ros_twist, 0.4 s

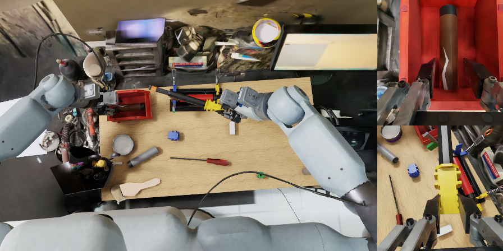R 368 -272 366, 20 49 -85, 92 -38 -1, 23. L 434 70 201, 1 -47 -88, -100 -2 0, 37. Camera 145 -157 1460, 16 -1 -99, -7 -100 0

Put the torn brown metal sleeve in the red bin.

right_twist: {linear: {x: 0.000, y: 0.000, z: 0.000}, angular: {x: 0.00, y: 0.00, z: 0.00}}
right_gripper: {position: 0.000}
left_twist: {linear: {x: 0.001, y: 0.000, z: 0.042}, angular: {x: 0.00, y: 0.00, z: 0.00}}
left_gripper: {position: 0.037}
